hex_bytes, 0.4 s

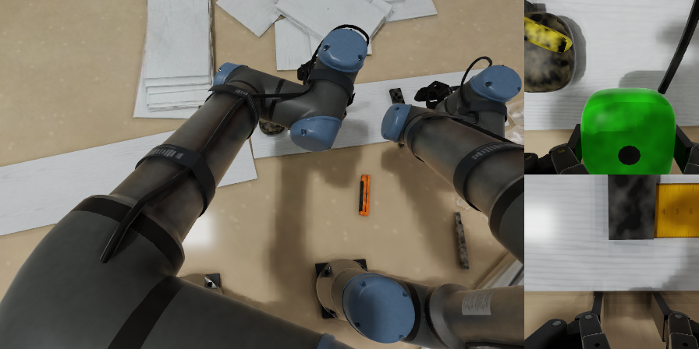R 450 748 288, 0 100 0, 99 0 14, 44. L 132 668 295, 0 100 0, 99 0 11, 72. Camera 761, 0 97 24, 100 0 0

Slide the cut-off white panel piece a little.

9067F57FE81480578B800B019728E57FA80C71BA0D
